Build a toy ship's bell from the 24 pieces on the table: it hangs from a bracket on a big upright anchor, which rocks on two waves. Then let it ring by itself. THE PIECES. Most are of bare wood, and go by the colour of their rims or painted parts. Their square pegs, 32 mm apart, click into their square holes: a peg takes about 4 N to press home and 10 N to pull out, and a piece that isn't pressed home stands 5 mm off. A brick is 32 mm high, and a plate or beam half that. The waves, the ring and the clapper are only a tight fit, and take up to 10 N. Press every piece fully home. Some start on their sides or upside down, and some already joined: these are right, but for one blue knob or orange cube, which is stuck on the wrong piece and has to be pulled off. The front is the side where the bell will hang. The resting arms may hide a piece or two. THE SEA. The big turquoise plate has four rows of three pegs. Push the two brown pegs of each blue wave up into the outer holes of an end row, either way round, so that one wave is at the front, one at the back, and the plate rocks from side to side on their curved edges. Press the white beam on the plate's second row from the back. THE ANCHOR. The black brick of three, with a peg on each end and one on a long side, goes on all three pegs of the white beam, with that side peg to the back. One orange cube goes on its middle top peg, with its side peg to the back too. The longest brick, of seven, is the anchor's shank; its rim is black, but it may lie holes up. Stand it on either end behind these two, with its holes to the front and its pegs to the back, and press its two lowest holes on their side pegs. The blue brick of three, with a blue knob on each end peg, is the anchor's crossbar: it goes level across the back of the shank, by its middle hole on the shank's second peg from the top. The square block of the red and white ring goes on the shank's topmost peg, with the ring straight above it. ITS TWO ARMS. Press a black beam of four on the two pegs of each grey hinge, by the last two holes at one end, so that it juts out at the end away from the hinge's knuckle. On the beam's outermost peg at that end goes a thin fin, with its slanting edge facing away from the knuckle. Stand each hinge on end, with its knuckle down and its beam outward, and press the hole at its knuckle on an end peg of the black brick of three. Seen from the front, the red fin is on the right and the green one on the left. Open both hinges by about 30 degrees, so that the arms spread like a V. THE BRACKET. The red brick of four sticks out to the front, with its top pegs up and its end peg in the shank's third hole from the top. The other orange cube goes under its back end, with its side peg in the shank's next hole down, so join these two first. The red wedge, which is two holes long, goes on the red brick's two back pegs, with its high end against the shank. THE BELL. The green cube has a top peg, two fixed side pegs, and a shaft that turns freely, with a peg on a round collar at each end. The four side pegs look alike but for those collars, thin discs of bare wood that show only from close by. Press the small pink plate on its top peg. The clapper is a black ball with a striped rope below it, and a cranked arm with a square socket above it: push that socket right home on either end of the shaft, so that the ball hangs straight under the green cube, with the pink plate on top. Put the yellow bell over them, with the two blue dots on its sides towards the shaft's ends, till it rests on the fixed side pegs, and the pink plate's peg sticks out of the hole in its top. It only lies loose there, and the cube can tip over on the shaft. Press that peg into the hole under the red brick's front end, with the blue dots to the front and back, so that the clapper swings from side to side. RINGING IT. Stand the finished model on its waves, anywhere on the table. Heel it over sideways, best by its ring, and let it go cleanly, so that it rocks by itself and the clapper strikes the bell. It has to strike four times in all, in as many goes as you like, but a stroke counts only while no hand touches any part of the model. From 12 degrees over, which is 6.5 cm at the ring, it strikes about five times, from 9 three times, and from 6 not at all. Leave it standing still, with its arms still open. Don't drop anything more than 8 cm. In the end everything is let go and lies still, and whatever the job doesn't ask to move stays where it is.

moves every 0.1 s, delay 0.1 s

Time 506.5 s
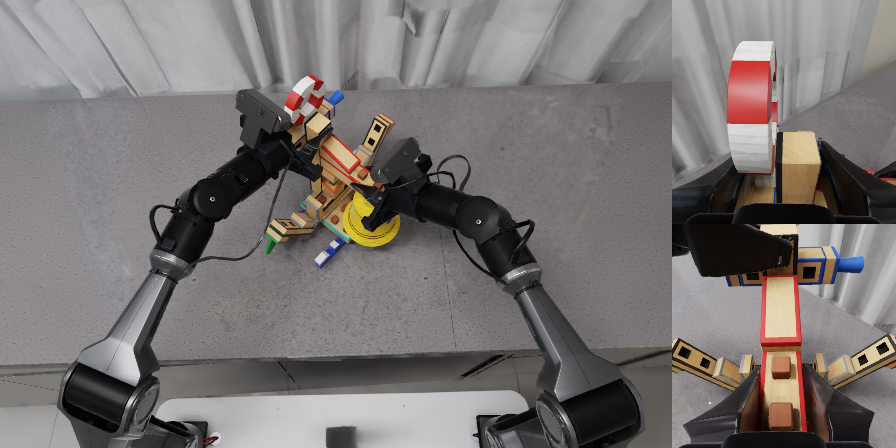C565 R505673353433547558565499576031 L489656370562526574576503436048

R492488508499502509490 L534509468493514500490
R492488508502502506490 L534509467493514500490
R491488507505502502490 L534509467493514500490
R491488508504502504490 L534509468493514500490
